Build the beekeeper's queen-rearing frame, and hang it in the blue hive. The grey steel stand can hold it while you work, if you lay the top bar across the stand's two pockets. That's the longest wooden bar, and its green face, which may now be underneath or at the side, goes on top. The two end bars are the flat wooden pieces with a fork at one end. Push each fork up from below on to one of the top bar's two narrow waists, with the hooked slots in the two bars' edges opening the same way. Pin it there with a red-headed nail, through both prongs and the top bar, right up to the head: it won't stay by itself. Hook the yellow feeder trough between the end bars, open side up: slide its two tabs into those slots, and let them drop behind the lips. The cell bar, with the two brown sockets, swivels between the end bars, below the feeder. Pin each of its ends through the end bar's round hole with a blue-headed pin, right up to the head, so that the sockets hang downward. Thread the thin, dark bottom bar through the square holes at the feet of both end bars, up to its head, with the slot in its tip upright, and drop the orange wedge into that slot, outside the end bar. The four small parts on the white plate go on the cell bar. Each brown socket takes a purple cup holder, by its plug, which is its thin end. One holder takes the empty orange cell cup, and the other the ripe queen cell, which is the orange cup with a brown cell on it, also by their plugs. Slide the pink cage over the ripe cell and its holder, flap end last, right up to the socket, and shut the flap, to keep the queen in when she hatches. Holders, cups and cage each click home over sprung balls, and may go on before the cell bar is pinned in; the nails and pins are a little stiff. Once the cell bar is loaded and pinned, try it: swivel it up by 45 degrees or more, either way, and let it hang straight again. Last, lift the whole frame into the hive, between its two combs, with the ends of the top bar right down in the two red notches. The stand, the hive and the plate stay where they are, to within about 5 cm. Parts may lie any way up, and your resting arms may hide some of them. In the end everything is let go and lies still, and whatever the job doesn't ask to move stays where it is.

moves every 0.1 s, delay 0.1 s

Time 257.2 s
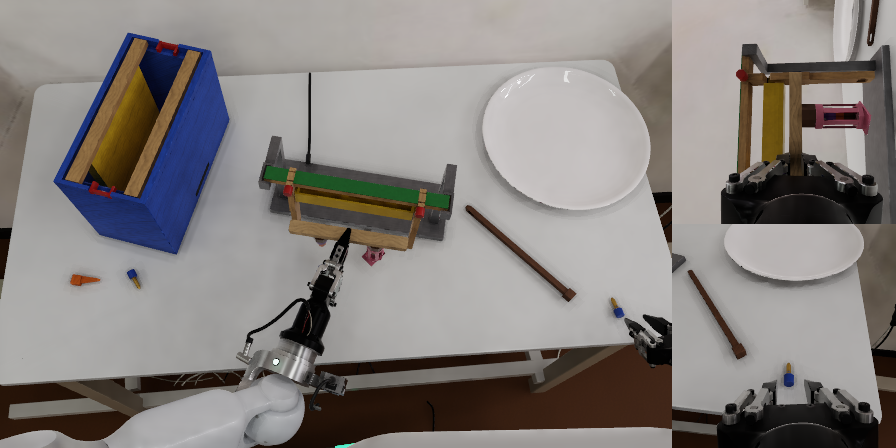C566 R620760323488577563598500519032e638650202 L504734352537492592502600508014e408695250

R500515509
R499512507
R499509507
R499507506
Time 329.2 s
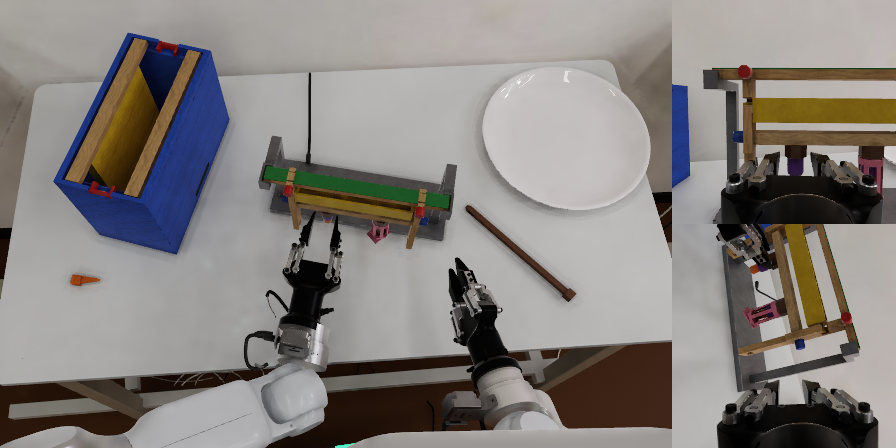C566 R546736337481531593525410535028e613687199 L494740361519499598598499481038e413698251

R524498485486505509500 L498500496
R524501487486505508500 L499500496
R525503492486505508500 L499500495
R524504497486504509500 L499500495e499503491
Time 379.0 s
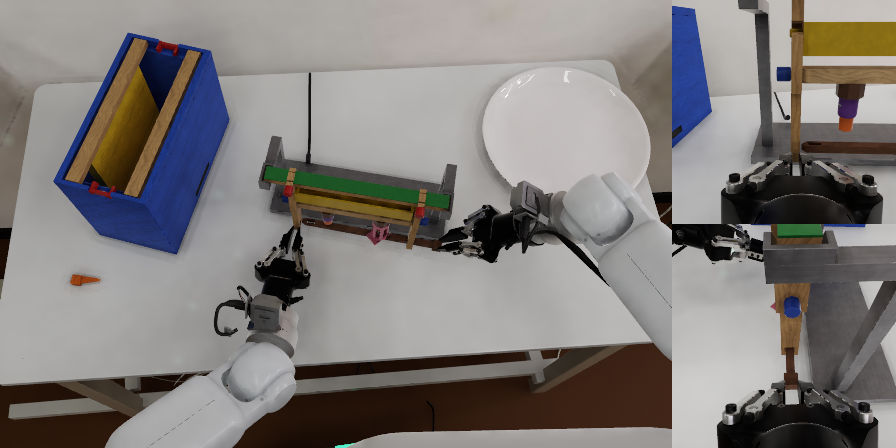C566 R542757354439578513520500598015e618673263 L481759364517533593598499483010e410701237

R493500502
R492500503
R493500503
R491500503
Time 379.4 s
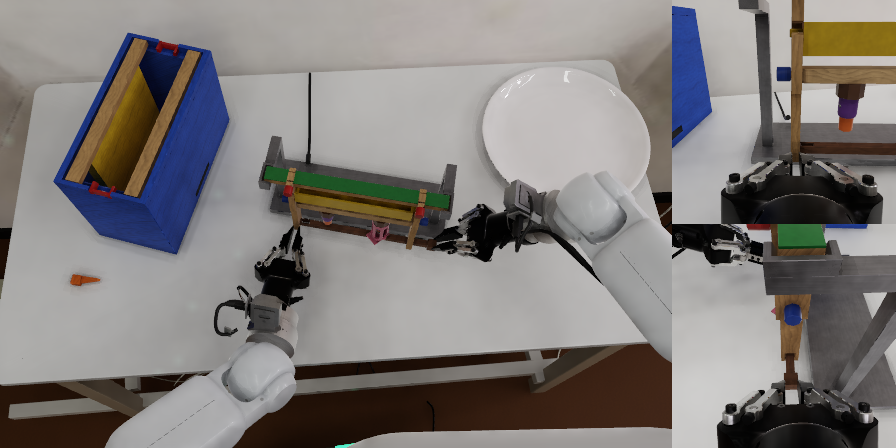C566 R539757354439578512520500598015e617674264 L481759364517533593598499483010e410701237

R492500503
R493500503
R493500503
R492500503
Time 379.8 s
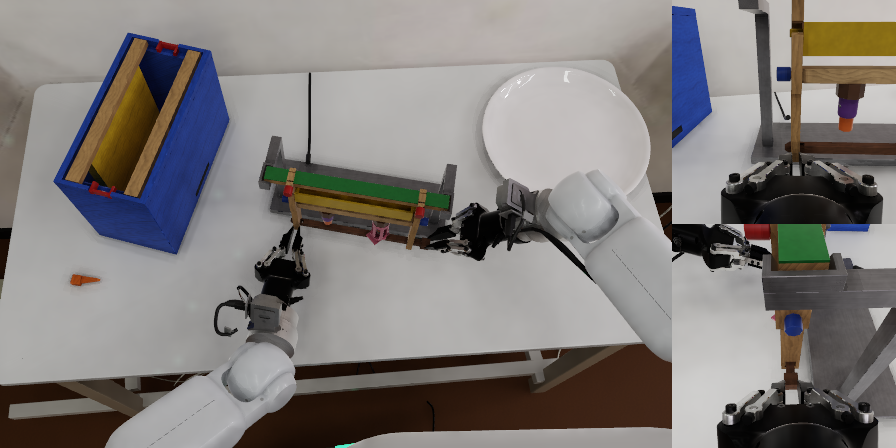C566 R537757355439578512520500598015e616675265 L481759364517533593598499483010e410701237

R493500503
R493500503
R493500503
R493500503
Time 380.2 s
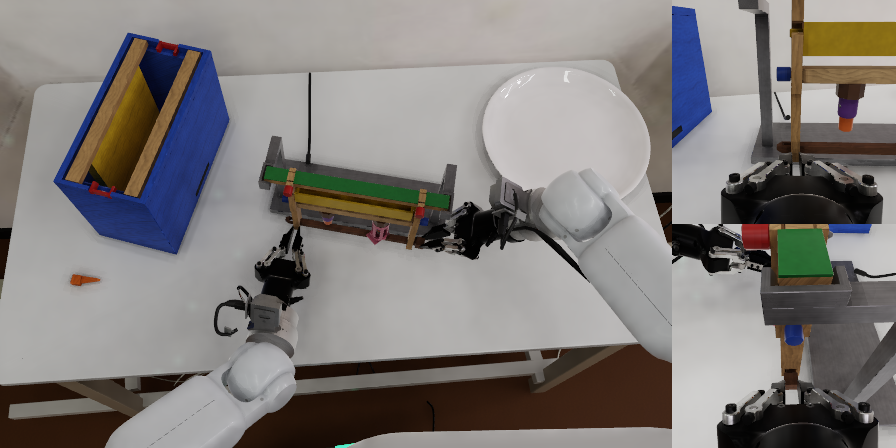C566 R534757355439578512520500598015e615675266 L481759364517533593598499483010e410701237

R496500502
R498500502
R498500501
R498500501
R498500501
R498500501
R500500500
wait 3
L500500500500500500515
L500500500500500500515
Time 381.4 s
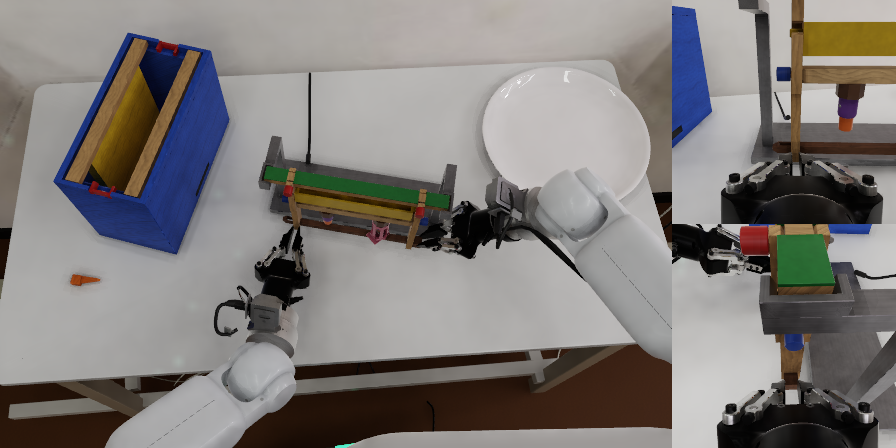C566 R534757356439578513520500598015e615675266 L481759364517533593598499483010e410701237

L499500500500500500513
hold
hold
hold
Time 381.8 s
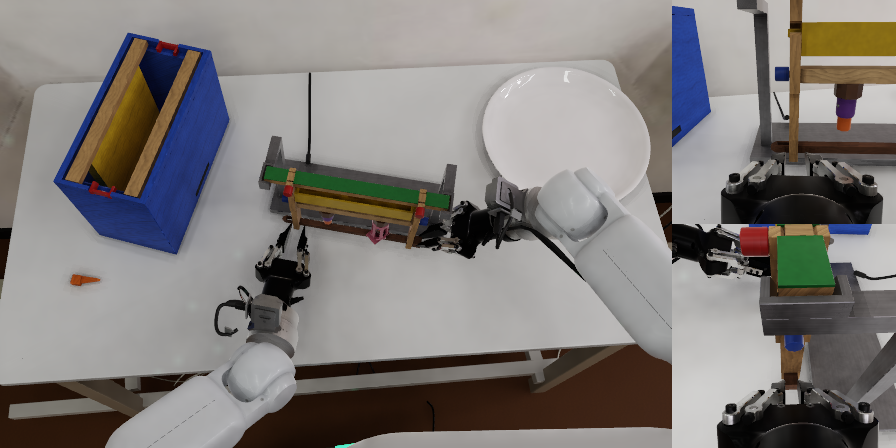C566 R533757356439578513520500598015e615675266 L481759364517533593598499482024e409700237

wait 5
L497496488
L495491475
L486493472498505503510
L479495476496510505510
L480496487498506504507
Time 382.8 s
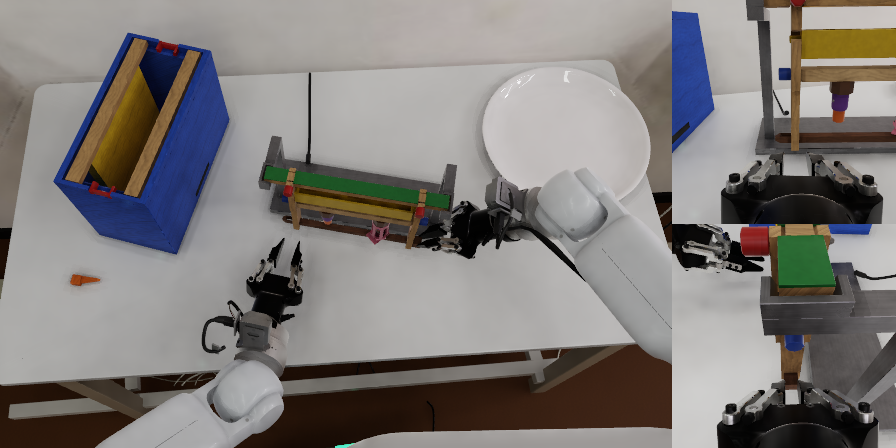C566 R533757356439578513520500598015e615675266 L477757355520536591597501478030e402696232

L480497491497508505500
L476501489495513507500
L472500496497508507500e477476495
L477499496497508506500e481478495
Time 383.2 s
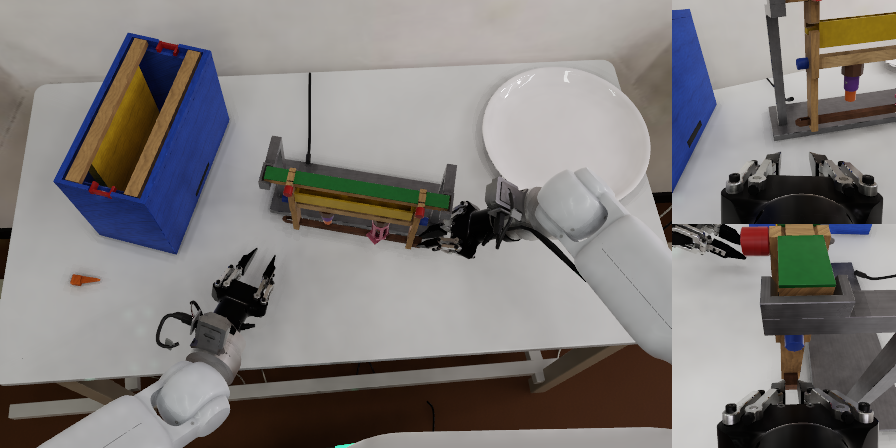C566 R533757356439578513520500598015e615675266 L467757351529543586593508465034e390684230

L476500490495513507500
L472500496496508507500
L475498497497508506500
L476500491495513506500
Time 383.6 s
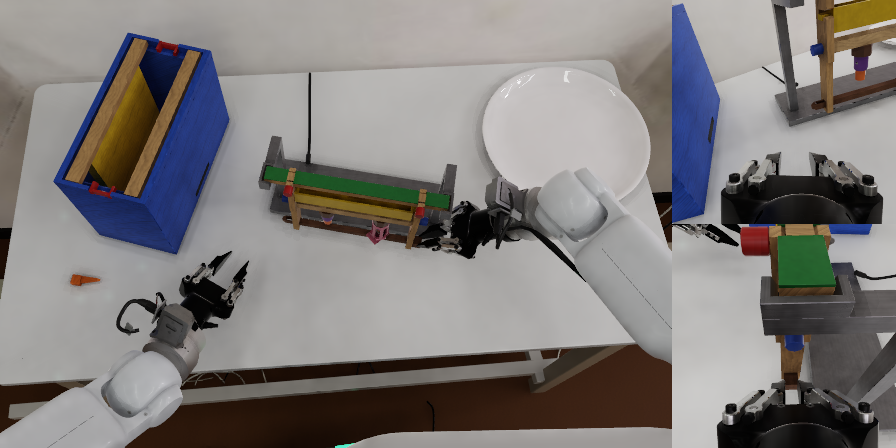C566 R533757356439578513520500598015e615675266 L458757347536551578587512452034e382674228

L471501496497508507500
L472500498497508507500
L473503492494513508500
L470501499497507507500
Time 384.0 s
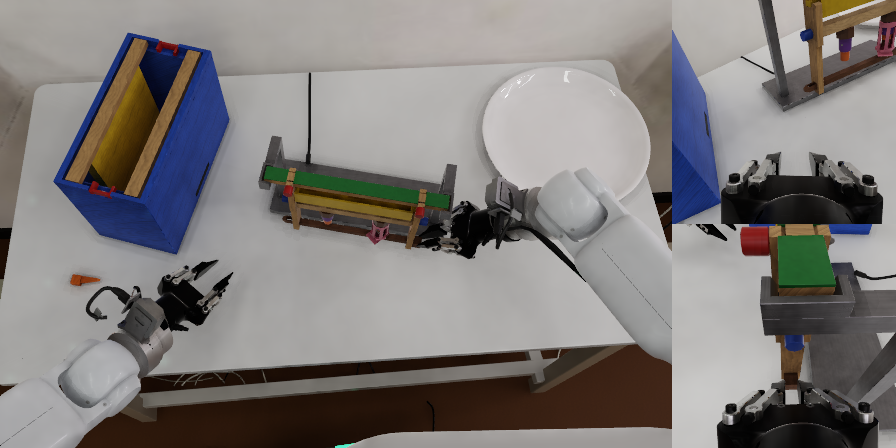C566 R533757356439578513520500598015e615675266 L449757343544559568576515437034e376665228

L472500501497508507500
L472502495494513508500
L469499504497507507500
L471499505497507506500
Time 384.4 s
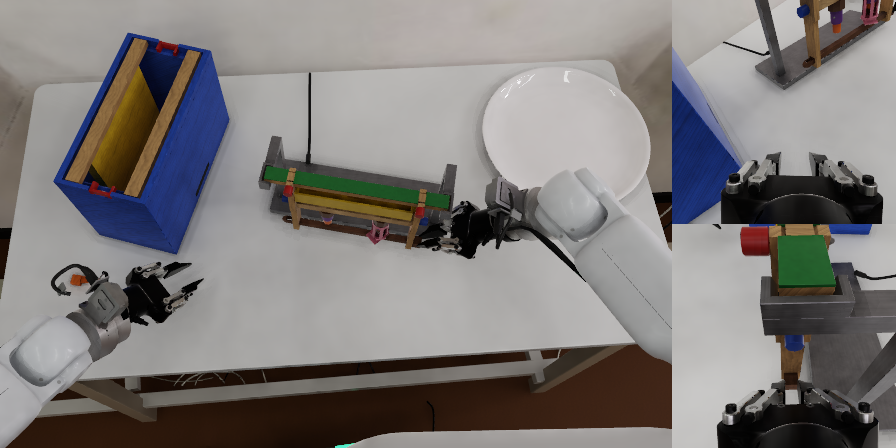C566 R533757356439578513520500598015e615675266 L438757342547567557564518426034e373657229

L470501500495513508500
L471498506498507507500
L472499506497507506500e501500503
L471502500494513508500e502503508
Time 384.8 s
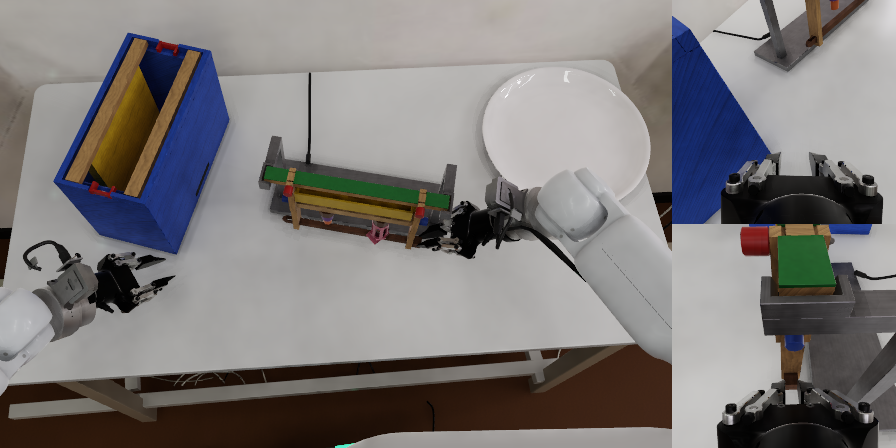C566 R533757356439578513520500598015e615675266 L428757341548575546551519416034e372654231

L473497508498506506500
L473497508498506506500
L470501500494513508500
L474498507497507506500
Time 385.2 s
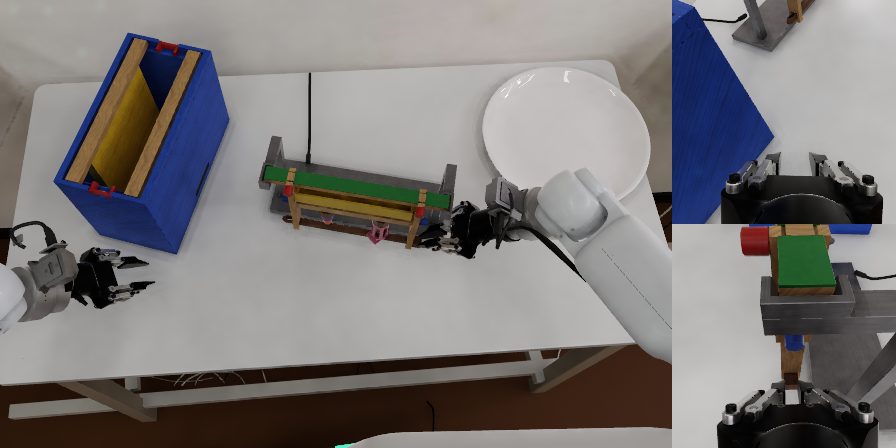C566 R533757356439578513520500598015e615675266 L416757340546583530532516407034e373654235

L473498508497506506500
L469501501494512508500
L475497507498507505500
L474498506497507505500
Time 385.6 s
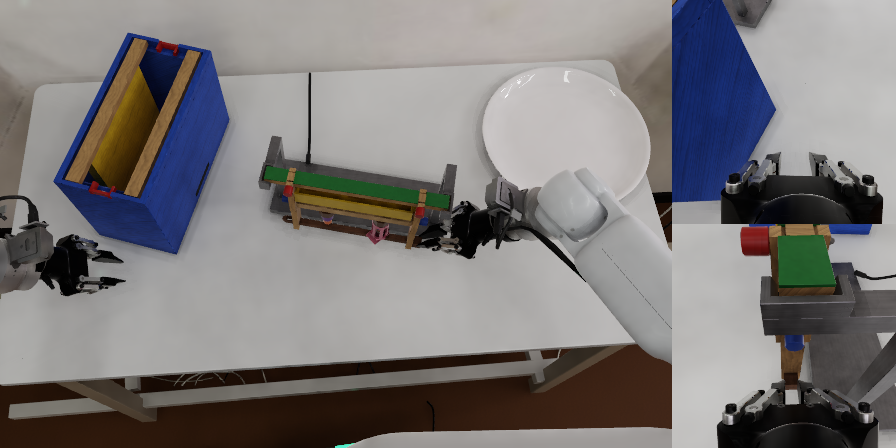C566 R533757356439578513520500598015e615675266 L407757342543588522521514403034e374655240

L469502500494513508500
L476498507498507506500
L477498505498505505500
L476501500495509506500
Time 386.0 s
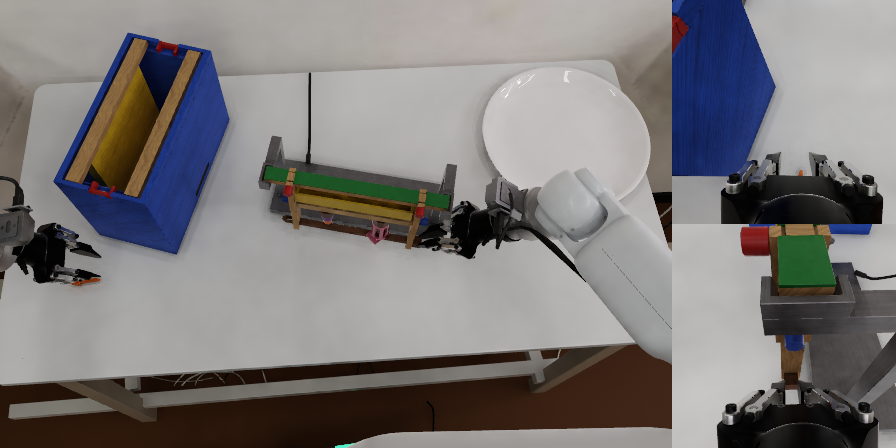C566 R533757356439578513520500598015e615675266 L398756342538592511507509401034e376656246

L476499505496508506500
L486499504499504503500
L488500501499503503500
L487501500498504503500
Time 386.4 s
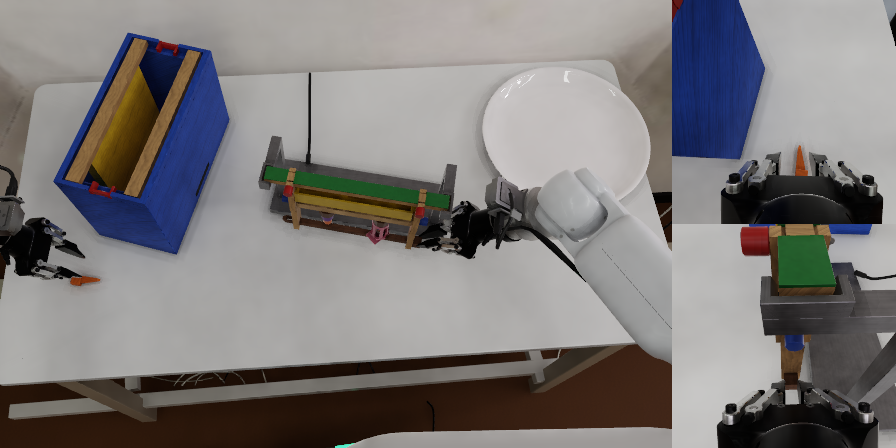C566 R533757356439578513520500598015e615675266 L391756342532595504496505400034e378656252

L488499503498504503500
L490500502498503503500
L491500501498503502500
L492500501498503502500
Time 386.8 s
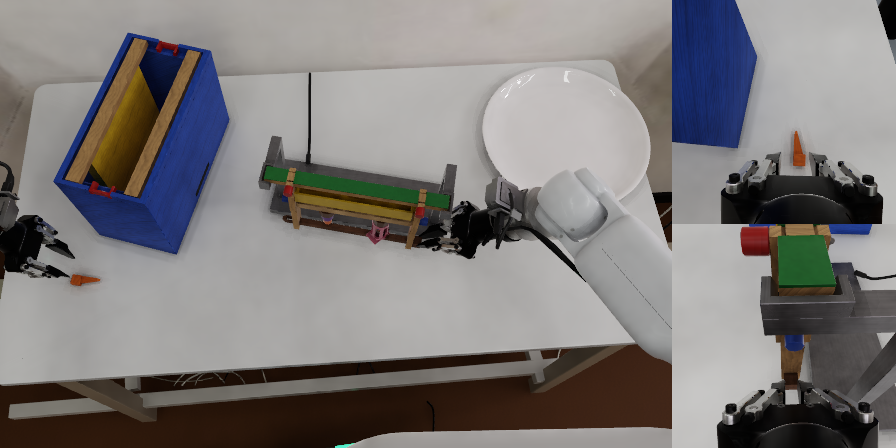C566 R533757356439578513520500598015e615675266 L386756342529596499490502401034e380656255

L491500501499502502500e502493509
L492500501499502502500e501492508
L492500500
L496500501
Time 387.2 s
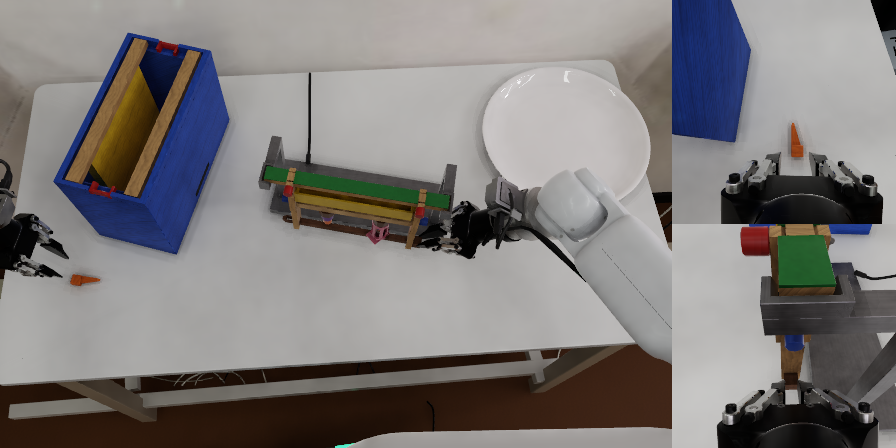C566 R533757356439578513520500598015e615675266 L384756342527596497487500401034e381654258

hold
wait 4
L501511498
L502519497
L502520495
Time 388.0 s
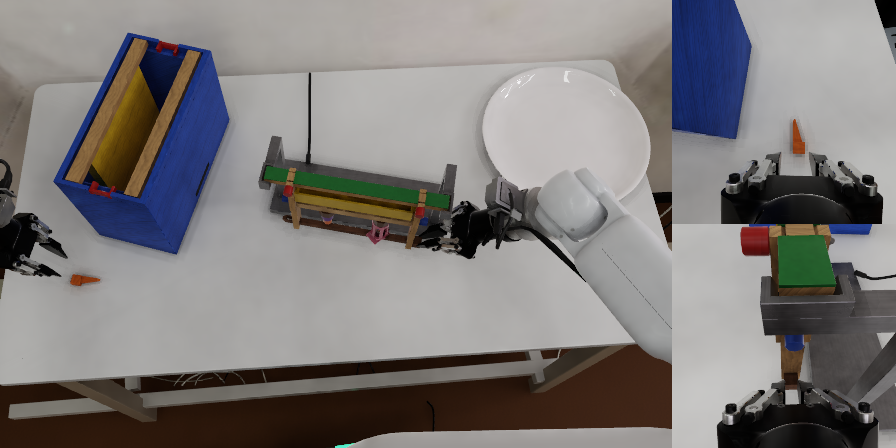C566 R533757356439578513520500598015e615675266 L383758342526596497487500401034e381655259

L501516497500499500500
L500513498
L501513497
L501510498
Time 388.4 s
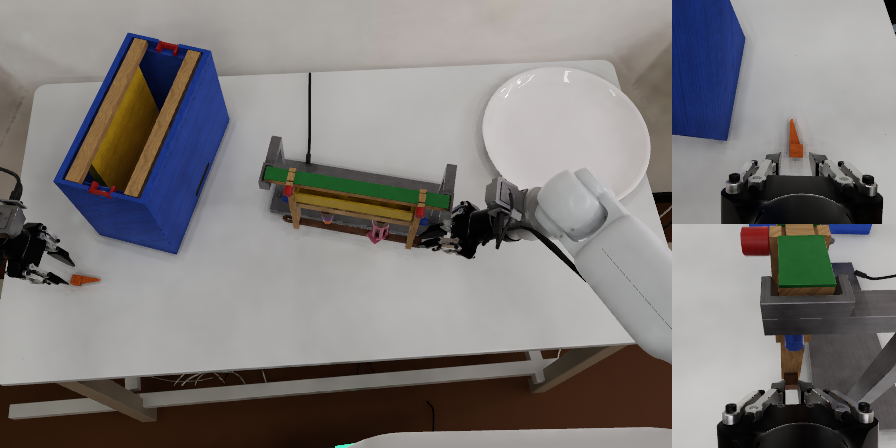C566 R533757356439578513520500598015e615675266 L384764341526596497487500401034e382657260

L501506499
L501506499
L501507499e500498502
L502509499e500498502
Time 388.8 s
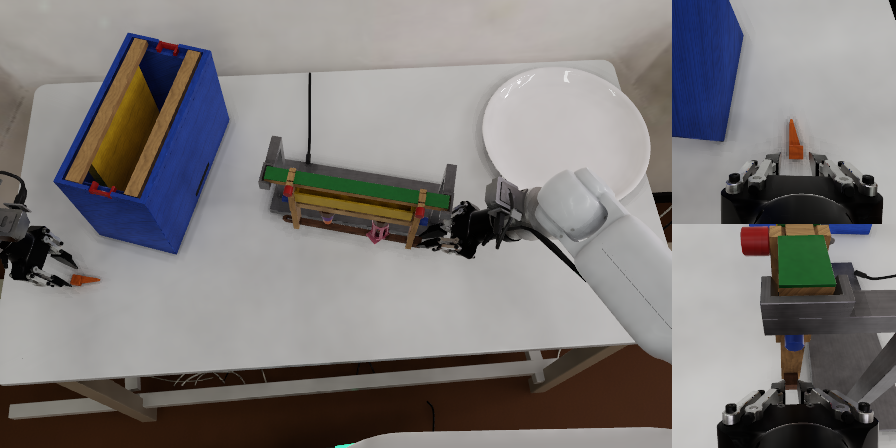C566 R533757356439578513520500598015e615675266 L384767341526596497487500401034e383658260

L501508500
L502504501
hold
hold
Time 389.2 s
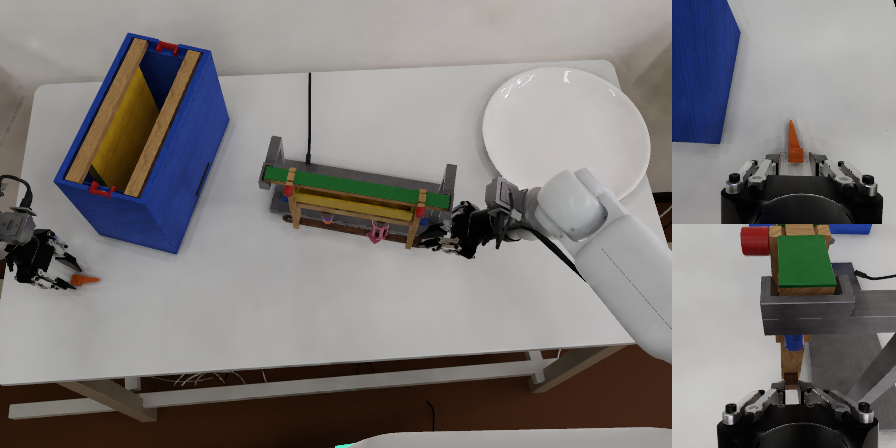C566 R533757356439578513520500598015e615675266 L385769341526596497487500401034e384658261

hold
L500501500501499500466
L500501499501499500466
L500500498500500500478
L500499500500500500485
